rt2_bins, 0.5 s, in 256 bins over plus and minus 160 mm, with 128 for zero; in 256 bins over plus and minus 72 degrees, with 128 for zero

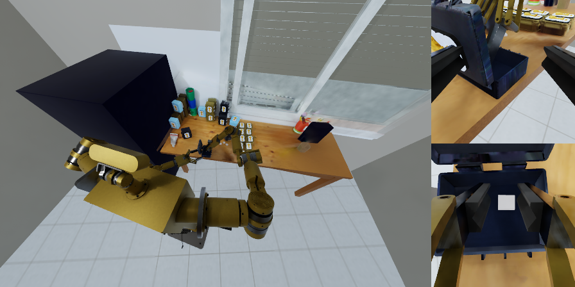R 514 -14 43, -9 55 -83, 99 17 0, 30. L 425 2 87, 74 -63 -22, -65 -76 0, 80. Camera -88 -302 1031, 57 17 -80, 30 -95 0

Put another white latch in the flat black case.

0 165 73 150 125 128 104 134 128 128 128 128 128 128 26
